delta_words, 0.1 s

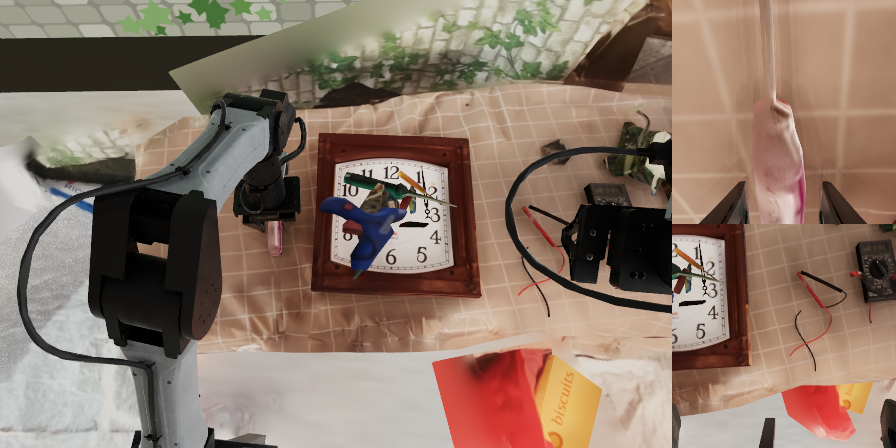R 281 395 150, 5 88 48, 100 -1 -9, 98. L -106 681 287, 1 99 -17, 100 0 6, 36. Camera 702, 0 92 39, 100 0 0

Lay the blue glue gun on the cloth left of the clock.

R right 0 L up 10 open 1
